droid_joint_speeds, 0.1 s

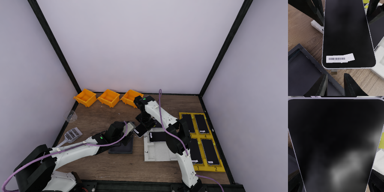R joints 35 127 116 -79 -1 80, 350 -58 103, -2 0 -100, -71 -70 1, 76. L joints -44 83 42 2 2 1, 288 30 112, 54 -55 -64, -72 -70 0, 19. Camera -83 -48 859, 69 0 -73, 2 -100 1

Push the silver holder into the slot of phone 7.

[0.00, 0.00, 0.00, 0.00, 0.00, 0.00, 0.60, 0.00, -0.03, -0.01, -0.01, 0.00, 0.00, 0.78]
